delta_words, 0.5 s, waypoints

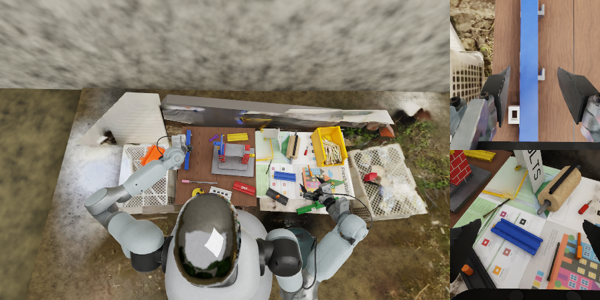R 409 1121 229, -32 57 76, 93 2 37, 92. L -233 1269 469, 3 87 50, 100 -3 -1, 44. Camera 1337, 0 94 33, 100 0 0

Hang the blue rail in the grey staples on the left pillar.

L left 1 down 38 away 22 tipaway 0 close 1
